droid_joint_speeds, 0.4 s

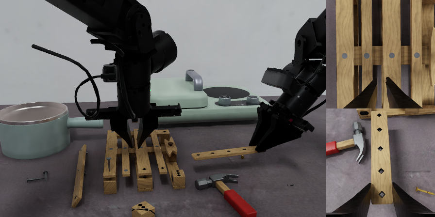R joints -3 110 73 -61 -40 -94, 320 -206 54, -8 66 -75, 100 1 -10, 26. L joints -44 113 86 -48 -13 -41, 342 37 64, 34 -1 -94, -1 -100 0, 11. Camera -227 59 315, 94 -13 -30, -13 -99 0

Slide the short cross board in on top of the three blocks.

[0.17, -0.43, -0.63, 0.49, -0.02, 0.28, 0.83, 0.16, -0.25, -0.45, 0.22, 0.02, 0.14, 1.00]
